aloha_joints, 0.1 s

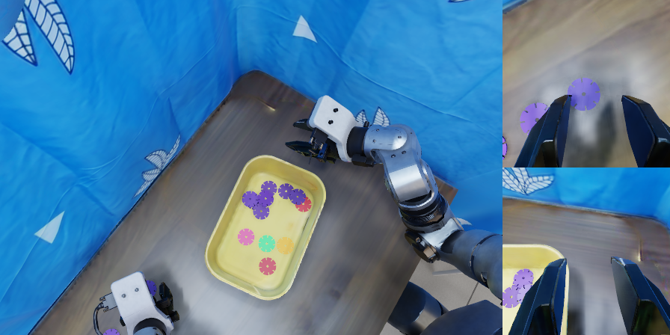R joints -34 -13 -17 -33 -32 80 60, 339 -201 145, 82 19 -54, 22 -98 -1, 32. L joints -53 34 -16 22 -15 61 -30, 387 154 34, 51 -30 -81, -50 -87 1, 40. Camera 246 49 755, 19 -25 -95, -80 -60 0
[-0.934, 0.597, -0.273, 0.378, -0.261, 1.058, -0.517, 0.49, -0.599, -0.228, -0.296, -0.569, -0.559, 1.400, 1.051, 0.39]

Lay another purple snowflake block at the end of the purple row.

[-0.961, 0.505, -0.240, 0.041, -0.303, 1.396, -0.383, 0.50, -0.599, -0.228, -0.296, -0.569, -0.559, 1.400, 1.051, 0.39]
